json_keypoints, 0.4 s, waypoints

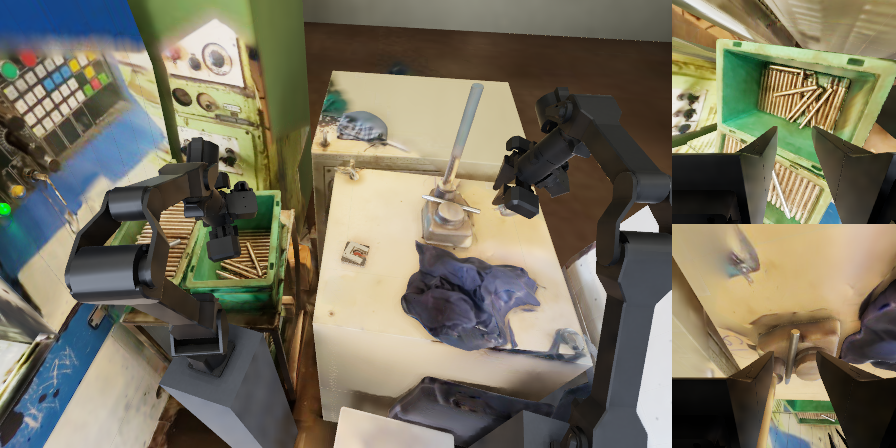R 461 -151 116, 8 36 -93, -100 -2 -10, 39. L 260 400 47, 36 8 -93, -80 -48 -36, 32. Camera -181 17 688, 62 19 -77, 29 -96 0
{"right": {"points": [450.9, -194.1, 228.1, 490.4, -150.9, 119.3, 431.6, -152.1, 113.5]}, "left": {"points": [216.6, 390.1, 158.2, 239.7, 387.6, 37.7, 280.9, 412.4, 56.1]}}

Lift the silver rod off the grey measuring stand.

{"right": {"points": [459.6, -184.4, 205.7, 491.7, -142.6, 94.6, 438.3, -139.8, 93.1]}, "left": {"points": [242.7, 275.6, 198.8, 269.7, 254.3, 81.0, 315.6, 266.3, 100.5]}}
